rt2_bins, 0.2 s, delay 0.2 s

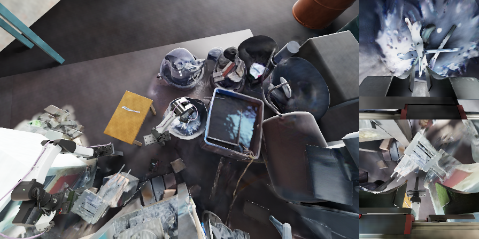R 276 -273 589, 48 -1 -88, -1 -100 0, 87. L -146 498 53, -23 12 -97, 51 86 -1, 30. Camera 221 358 1477, -26 7 -96, 24 97 1

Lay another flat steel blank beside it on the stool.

0 128 128 128 128 128 128 0 130 127 127 128 128 128 181
